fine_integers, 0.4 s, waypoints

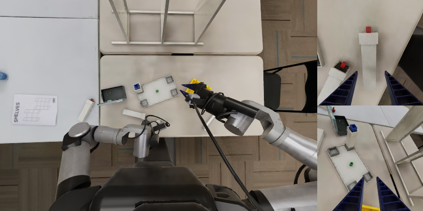R 400 -143 259, 45 67 -60, 88 -23 40, 27. L 169 27 66, 3 -12 -99, -95 -33 1, 59. Camera 299 0 849, 2 -4 -100, 0 -100 4
40029,-14341,25890,-19275,-18026,-12932,2746,16907,2733,6593,24876,-17726,1483,5881

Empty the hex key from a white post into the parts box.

40039,-14353,25883,-19284,-18016,-12937,2802,17498,2271,2396,24860,-17780,1567,6042
